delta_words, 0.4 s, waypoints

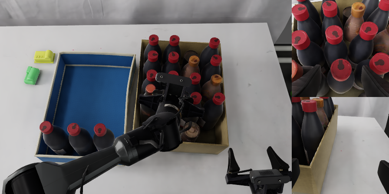R 290 699 190, -4 26 97, 100 -2 5, 100. L 81 641 332, 18 69 71, 97 0 -25, 53. Camera 865, 1 89 46, 100 -1 0

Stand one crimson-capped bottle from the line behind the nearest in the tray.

R right 0 L right 5 down 27 away 12 tipaway 0 open 1
